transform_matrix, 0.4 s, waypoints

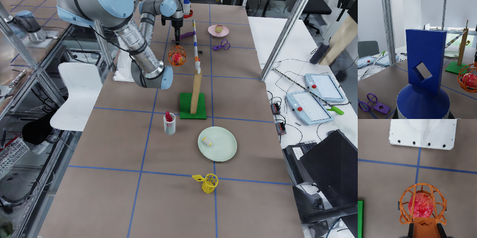R 329 21 257, 0 0 -100, -9 100 0, 39. L 370 432 293, 55 -75 -38, -81 -59 0, 65. Camera 406 -1129 996, -2 57 -82, 100 7 2
right matrix: -0.995 -0.095 0.000 0.329 -0.095 0.995 -0.004 0.021 0.000 -0.004 -1.000 0.257; gripper: 0.039
left matrix: 0.225 -0.807 0.545 0.370 -0.311 -0.590 -0.745 0.432 0.923 -0.002 -0.384 0.293; gripper: 0.065

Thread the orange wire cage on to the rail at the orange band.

right matrix: -0.781 -0.625 -0.003 0.323 -0.625 0.781 0.001 0.167 0.001 0.003 -1.000 0.329; gripper: 0.000
left matrix: 0.226 -0.807 0.545 0.369 -0.311 -0.590 -0.745 0.432 0.923 -0.001 -0.384 0.293; gripper: 0.025
